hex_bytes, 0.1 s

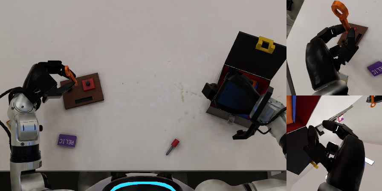R 193 776 302, 1 74 67, -99 -11 13, 23, tips 5 70 130, 4 101 126, -40 44 61. L -192 787 324, 89 44 10, 15 -7 -99, 9, tips -1 -80 127, -1 -93 130, -41 -42 56. Camera 874, -1 94 34, 100 1 0

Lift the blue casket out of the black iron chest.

8027A682785B801830AF58008008008008008008008008007D67D47C985A7DE80DFFF800800800800800800800800800
